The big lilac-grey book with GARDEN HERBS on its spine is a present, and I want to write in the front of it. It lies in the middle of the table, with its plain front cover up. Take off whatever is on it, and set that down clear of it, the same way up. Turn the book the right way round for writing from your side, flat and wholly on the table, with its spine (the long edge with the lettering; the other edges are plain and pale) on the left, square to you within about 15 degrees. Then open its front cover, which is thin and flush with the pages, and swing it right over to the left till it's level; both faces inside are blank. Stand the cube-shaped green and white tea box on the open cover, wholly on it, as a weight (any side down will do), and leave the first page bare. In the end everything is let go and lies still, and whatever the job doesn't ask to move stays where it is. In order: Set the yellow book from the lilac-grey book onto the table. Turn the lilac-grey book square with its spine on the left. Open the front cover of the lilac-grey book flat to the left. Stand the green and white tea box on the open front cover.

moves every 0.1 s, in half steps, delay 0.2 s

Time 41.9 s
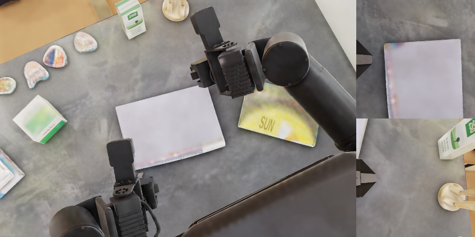C580 R512713323470590532588513545000e593658262 L481713255501595532598493518000e435645172

hold
R498532499491500491500 L499532497490500502500
R499562497481498484500 L498562495479500503500
R493544496486498488500 L503546499484500501500
R495534502 L503536508
R496546498e510494516 L503546504498500499500
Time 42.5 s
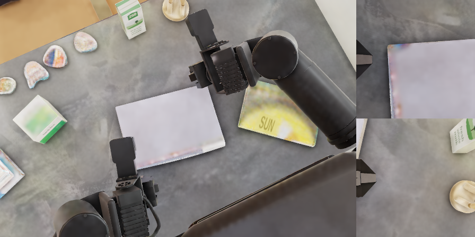C580 R513720323476594526589510545000e590657264 L480720254500597524598496518000e437647175

R505534482e520496506 L501534512
R512512472 L497512528
R515500465497498501500 L491500527
R523502464493500501500 L486498515501496498500
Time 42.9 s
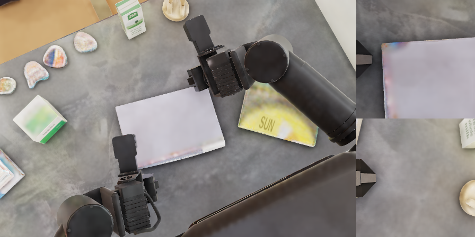C580 R513726321477594525589510545000e591657266 L479727256500598522598496519000e438649178

R535504453488500501500 L472500511500492500500
R543504439487498503500e548500473 L461502514499490502500
R531506453491498500500e538498483 L473500513500494500500
R526506453491498500500 L472498519502494501500
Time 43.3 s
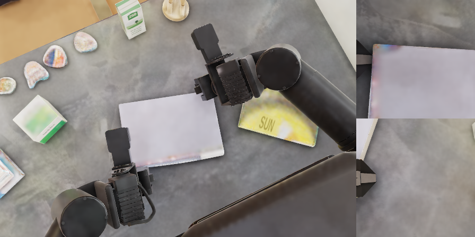C580 R517726314476595520589513544000e596657262 L476727258499598522598496522000e438649180

R523500438488496505500 L468498524500490500500e505504507
R519504449492496503500 L475498519500492500500e507506504
R516504450493498505500 L482500522500492500500
R515500436489498512500 L480502526500492500500
